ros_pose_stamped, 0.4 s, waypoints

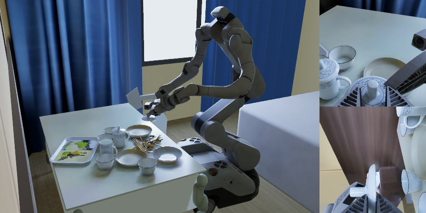R 477 -35 200, 56 83 -1, -4 1 -100, 10. L 496 11 228, 30 -75 -59, -92 -39 3, 34. Camera 1076 1743 947, -33 -88 -34, -94 35 0
right_pose: {position: {x: 0.4770, y: -0.0347, z: 0.2001}, orientation: {x: -0.675, y: 0.221, z: -0.192, w: 0.677}}
right_gripper: {position: 0.0104}
left_pose: {position: {x: 0.4964, y: 0.0114, z: 0.2284}, orientation: {x: 0.747, y: -0.485, z: 0.372, w: 0.262}}
left_gripper: {position: 0.0338}

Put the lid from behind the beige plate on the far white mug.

right_pose: {position: {x: 0.4774, y: -0.0351, z: 0.1991}, orientation: {x: -0.676, y: 0.221, z: -0.193, w: 0.676}}
right_gripper: {position: 0.0000}
left_pose: {position: {x: 0.5026, y: 0.0034, z: 0.2259}, orientation: {x: 0.748, y: -0.484, z: 0.374, w: 0.260}}
left_gripper: {position: 0.0000}
